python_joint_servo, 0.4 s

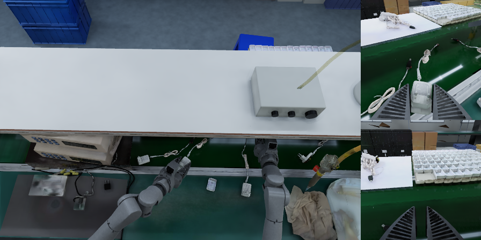R joints -57 -9 12 -126 13 -57 -2, 627 -347 76, 88 -9 -47, -10 -99 0, 18. L joints 60 39 14 -148 -59 63 29, 458 42 75, 68 -42 -60, -52 -85 1, 42. Camera 67 43 1278, 46 2 -89, 3 -100 0
right.servo_j([-0.999, -0.155, 0.212, -2.191, 0.222, -0.999, -0.035])
right.gripper.move(0.018)
left.servo_j([1.043, 0.687, 0.240, -2.579, -1.038, 1.097, 0.505])
left.gripper.move(0.042)

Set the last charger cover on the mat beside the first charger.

right.servo_j([-0.860, -0.258, 0.256, -1.979, 0.243, -0.943, 0.066])
right.gripper.move(0.019)
left.servo_j([1.095, 0.414, 0.536, -2.621, -0.948, 1.098, 0.958])
left.gripper.move(0.000)
